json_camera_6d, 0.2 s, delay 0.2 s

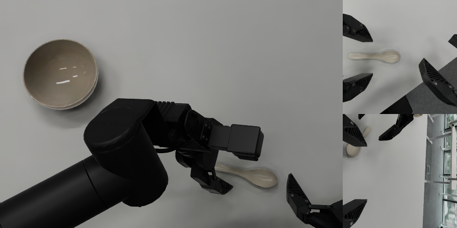R 263 85 765, -23 -58 78, 96 -28 8, 108. L 114 102 817, 51 38 77, -25 92 -29, 73. Camera 863, 0 -30 -95
{"right": {"position": [0.263, 0.085, 0.765], "rotation": [-0.174, -0.765, -0.620, 0.957, -0.281, 0.079], "gripper": 0.108}, "left": {"position": [0.114, 0.102, 0.817], "rotation": [0.825, 0.043, -0.564, -0.247, 0.924, -0.291], "gripper": 0.073}}

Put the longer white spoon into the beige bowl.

{"right": {"position": [0.263, 0.085, 0.765], "rotation": [-0.174, -0.765, -0.620, 0.957, -0.281, 0.079], "gripper": 0.108}, "left": {"position": [0.118, 0.105, 0.836], "rotation": [0.825, 0.045, -0.564, -0.248, 0.925, -0.289], "gripper": 0.032}}
